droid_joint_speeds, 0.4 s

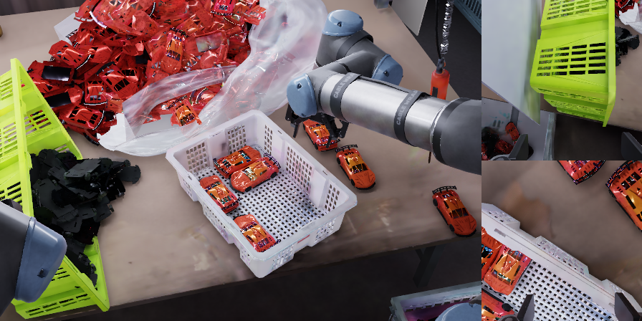R joints -83 -102 -101 -65 98 52, 561 -332 163, -1 13 -99, -71 -69 -9, 77. L joints -44 -52 -111 -85 70 41, 373 363 425, 49 0 -87, 1 -100 0, 87. Camera -219 214 1095, 62 -29 -73, -42 -91 0

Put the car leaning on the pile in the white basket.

[-0.24, -0.53, 0.51, -0.49, -0.28, -1.40, 0.12, 0.00, 0.00, 0.00, 0.00, 0.00, 0.00, 0.00]
